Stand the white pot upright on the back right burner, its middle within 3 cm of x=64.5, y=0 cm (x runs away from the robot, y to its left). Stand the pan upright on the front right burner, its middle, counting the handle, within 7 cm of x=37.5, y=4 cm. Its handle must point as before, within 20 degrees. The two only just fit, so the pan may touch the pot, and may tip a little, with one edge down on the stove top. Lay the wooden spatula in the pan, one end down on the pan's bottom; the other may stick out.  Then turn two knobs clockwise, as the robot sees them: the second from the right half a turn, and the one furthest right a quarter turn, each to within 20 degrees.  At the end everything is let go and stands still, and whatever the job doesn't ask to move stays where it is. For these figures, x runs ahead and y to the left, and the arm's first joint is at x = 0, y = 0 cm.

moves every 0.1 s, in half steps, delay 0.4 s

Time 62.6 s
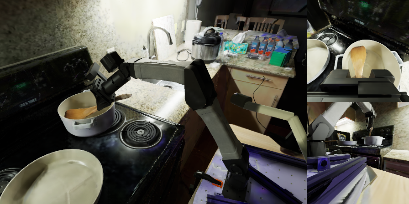C534 R445615405422563498493495600015

R482452356484454514490
R484450344484450514490
R488442367484456516490
R497446389486462514490
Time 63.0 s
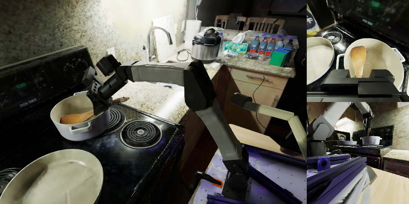C534 R443617398423564493486494599015

R503454379486460510490
R506460368486458510490
R505464347487452508490
R506462355487454508490
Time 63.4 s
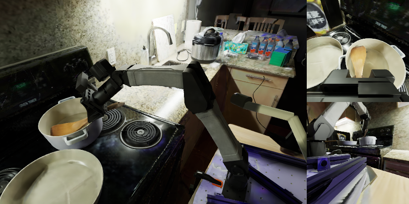C534 R439617387424563483475495597015

R507462364485458506490
R513468348481454503490
R519474333482448501490
R522472342480450501490
